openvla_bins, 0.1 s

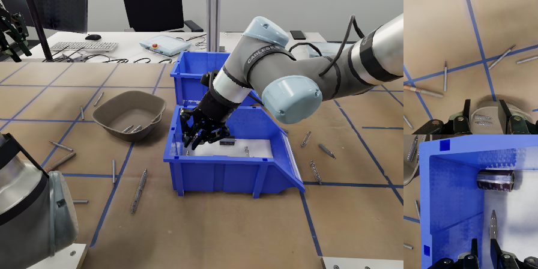R -27 23 587, -47 66 59, 88 34 32, 18. L -504 -222 641, 24 73 64, 31 -68 67, 34. Camera 508, -2 -74 -67

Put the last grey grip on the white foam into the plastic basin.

128 131 131 128 128 128 54 128 128 128 128 128 128 97
